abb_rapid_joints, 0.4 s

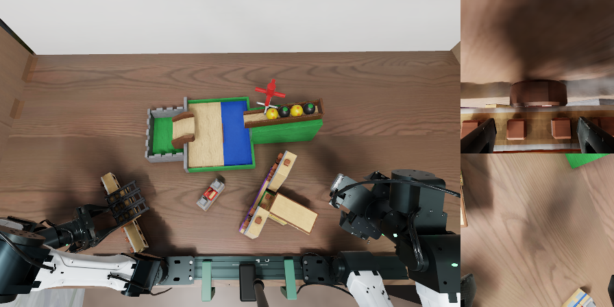R joints 2 41 52 -72 0 -59, 168 -243 216, 50 2 -87, 76 -50 42, 89. L joints 73 116 57 -68 34 -35, 141 396 41, 40 -65 -65, 86 52 1, 58. Camera 60 37 806, 34 2 -94, 0 -100 -2
T_ROB_R: MoveAbsJ [2.2,40.7,52.4,-72.0,-0.5,-59.0], vmax, fine, tool0;
T_ROB_R: g_MoveTo 89.0;
T_ROB_L: MoveAbsJ [72.7,116.2,56.7,-68.4,34.0,-34.9], vmax, fine, tool0;
T_ROB_L: g_MoveTo 57.7;

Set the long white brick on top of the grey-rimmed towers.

T_ROB_R: g_MoveTo 89.9;
T_ROB_L: MoveAbsJ [72.1,115.7,56.3,-68.2,34.7,-36.0], vmax, fine, tool0;
T_ROB_L: g_MoveTo 57.2;
